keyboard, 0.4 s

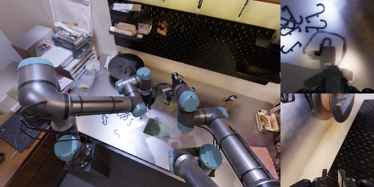R 199 708 576, 0 55 84, -29 -80 52, 22. L 47 908 486, 9 98 -16, 82 2 58, 27. Camera 1038, 0 83 56, 100 0 0

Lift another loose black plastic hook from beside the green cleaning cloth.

L> a11 f13 s7 i5 e8 j2 x1
